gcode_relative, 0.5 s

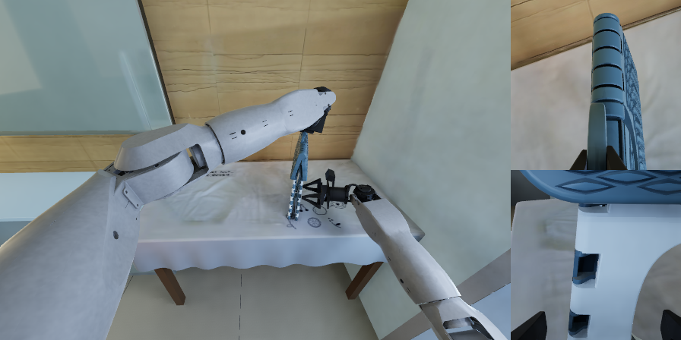R 687 -150 143, 28 95 -14, 96 -28 1, 65. L 807 -144 366, 76 -11 -64, -27 -95 -15, 10. Base. Camera 151 60 606, 83 -1 -55, -1 -100 0

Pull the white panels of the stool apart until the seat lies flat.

T1 G91 G1 X4.9 Y16.2 Z-1.5 A0.4 B0.3 C0.0 S23.6
T2 G91 G1 X0.0 Y0.0 Z0.0 A0.0 B0.0 C0.0 S0.0
